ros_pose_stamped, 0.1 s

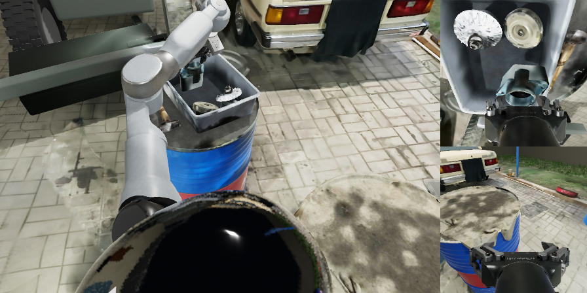R 297 -474 168, 77 30 -57, 36 -93 -1, 102. L 447 847 221, 0 49 -87, -100 1 1, 68. Camera -20 -39 866, 37 54 -75, 83 -56 0
right_pose: {position: {x: 0.2969, y: -0.4738, z: 0.1681}, orientation: {x: -0.872, y: -0.158, z: -0.455, w: 0.087}}
right_gripper: {position: 0.1018}
left_pose: {position: {x: 0.4470, y: 0.8467, z: 0.2213}, orientation: {x: -0.680, y: 0.689, z: 0.180, w: 0.176}}
left_gripper: {position: 0.0676}

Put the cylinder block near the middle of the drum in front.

left_pose: {position: {x: 0.4566, y: 0.8299, z: 0.2705}, orientation: {x: -0.665, y: 0.700, z: 0.179, w: 0.187}}
left_gripper: {position: 0.0277}
